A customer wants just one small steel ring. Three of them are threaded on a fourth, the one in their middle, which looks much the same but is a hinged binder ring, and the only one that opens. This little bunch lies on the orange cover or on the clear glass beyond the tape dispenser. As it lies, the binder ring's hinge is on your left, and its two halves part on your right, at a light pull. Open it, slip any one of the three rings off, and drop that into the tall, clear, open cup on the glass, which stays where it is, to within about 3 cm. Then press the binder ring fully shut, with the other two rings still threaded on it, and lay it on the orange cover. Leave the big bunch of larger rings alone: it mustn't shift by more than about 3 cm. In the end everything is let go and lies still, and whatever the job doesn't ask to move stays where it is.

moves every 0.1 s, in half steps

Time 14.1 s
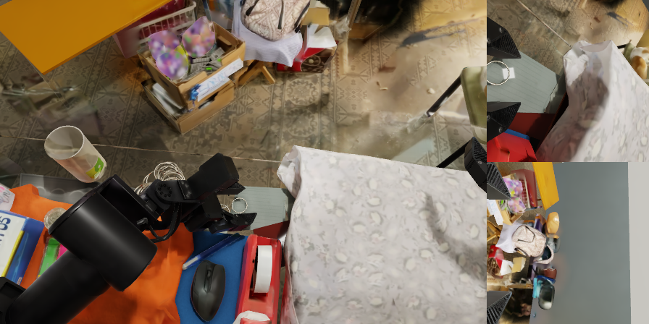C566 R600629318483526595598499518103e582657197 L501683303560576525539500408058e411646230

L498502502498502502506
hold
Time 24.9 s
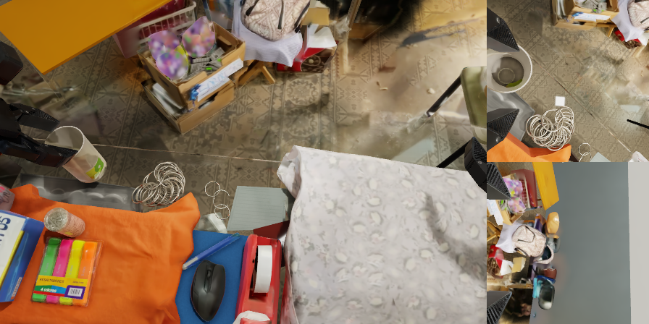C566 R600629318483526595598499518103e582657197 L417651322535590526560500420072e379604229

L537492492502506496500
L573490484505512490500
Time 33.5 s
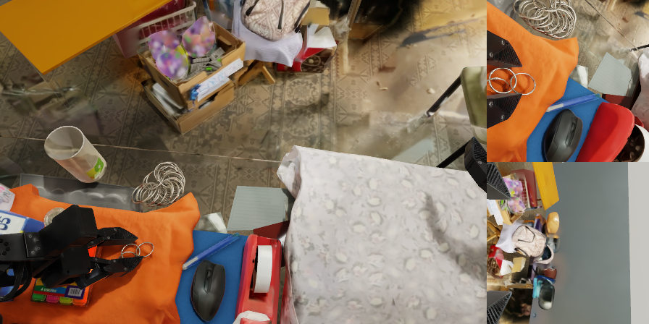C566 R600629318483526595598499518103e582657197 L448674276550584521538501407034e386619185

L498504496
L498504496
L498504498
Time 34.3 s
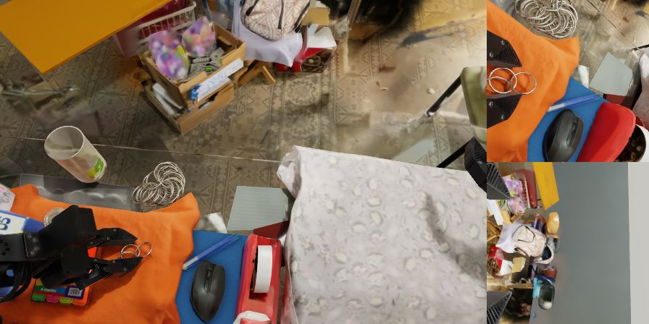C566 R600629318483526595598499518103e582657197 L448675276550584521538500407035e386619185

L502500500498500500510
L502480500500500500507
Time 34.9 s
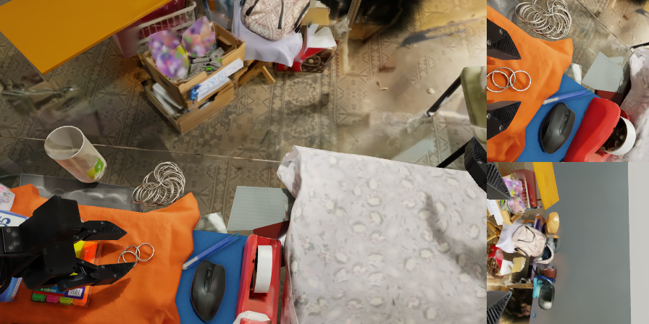C566 R600629318483526595598499518103e582657197 L447665274551584519538498408053e385619187

L492454506504500502519
L496478502502500500512
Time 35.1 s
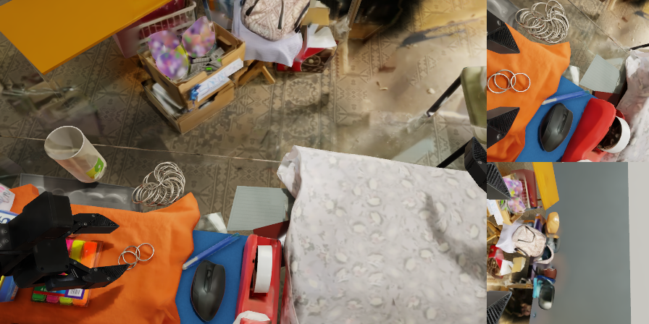C566 R600629318483526595598499518103e582657197 L446660275550584520538499408068e385618188

L500490504502500500505
hold
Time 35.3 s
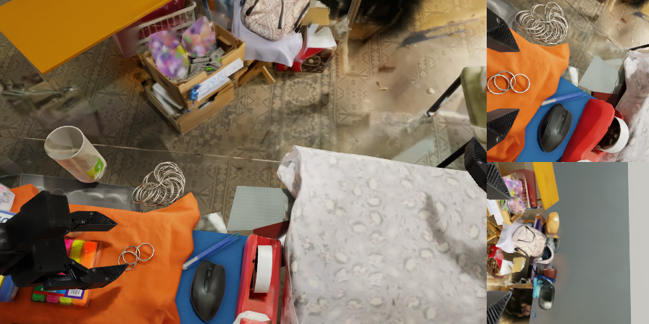C566 R600629318483526595598499518103e582657197 L446659275550584520538500408072e385618188

hold
hold
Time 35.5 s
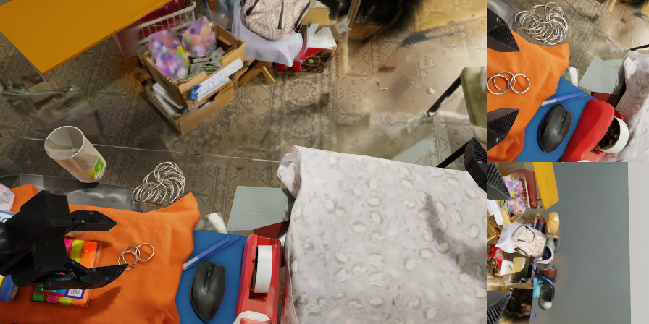C566 R600629318483526595598499518103e582657197 L446659275550584520538500408072e385618188

hold
hold
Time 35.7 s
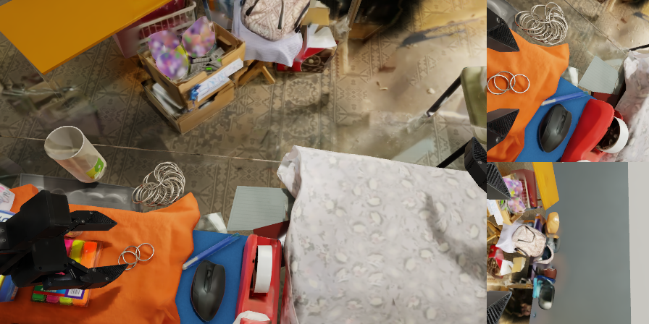C566 R600629318483526595598499518103e582657197 L446659275550584520538500408072e385618188

hold
hold
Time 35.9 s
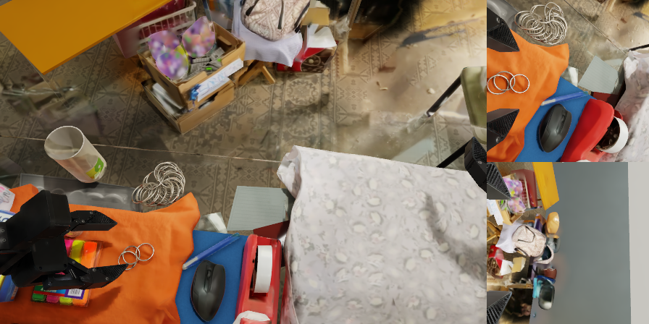C566 R600629318483526595598499518103e582657197 L446659275550584520538500407072e385618188

hold
hold
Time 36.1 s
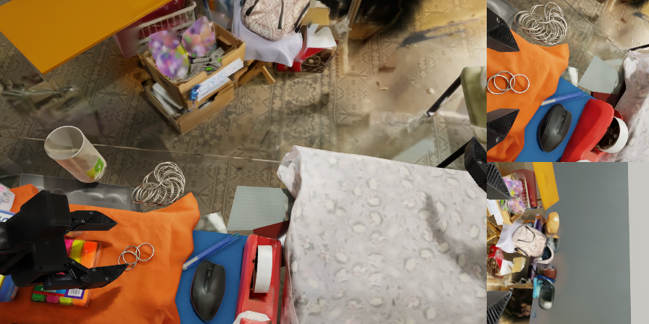C566 R600629318483526595598499518103e582657197 L446659275550584520538500407072e385618188

hold
hold
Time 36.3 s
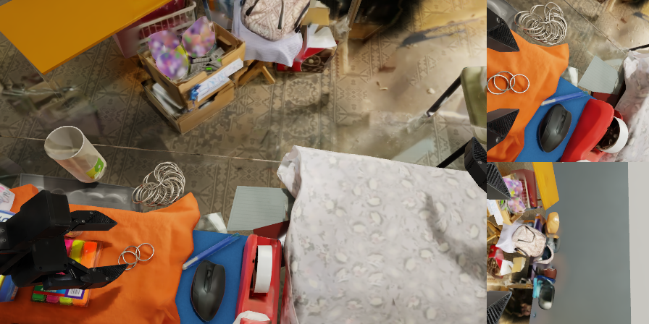C566 R600629318483526595598499518103e582657197 L446659275550584520538500407072e385618188

done
